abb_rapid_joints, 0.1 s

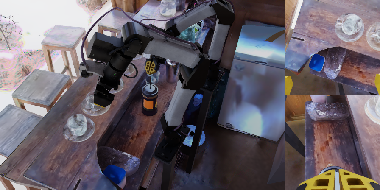R joints 27 88 53 -26 -46 -53, 246 18 275, -2 79 -61, 100 4 1, 4. L joints 42 78 105 -89 7 12, 212 402 479, 42 22 -88, 47 -88 1, 94. Camera -227 858 1080, 37 -60 -71, -85 -52 0
T_ROB_R: MoveAbsJ [27.0,87.9,53.0,-26.2,-45.8,-53.2], vmax, fine, tool0;
T_ROB_R: g_MoveTo 3.6;
T_ROB_L: MoveAbsJ [41.6,77.8,104.6,-89.1,7.0,11.7], vmax, fine, tool0;
T_ROB_L: g_MoveTo 93.7;

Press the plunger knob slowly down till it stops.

T_ROB_R: MoveAbsJ [27.3,88.7,51.9,-24.5,-44.9,-52.3], vmax, fine, tool0;
T_ROB_R: g_MoveTo 2.5;
T_ROB_L: MoveAbsJ [41.6,77.9,104.6,-89.1,7.0,11.7], vmax, fine, tool0;
T_ROB_L: g_MoveTo 94.4;
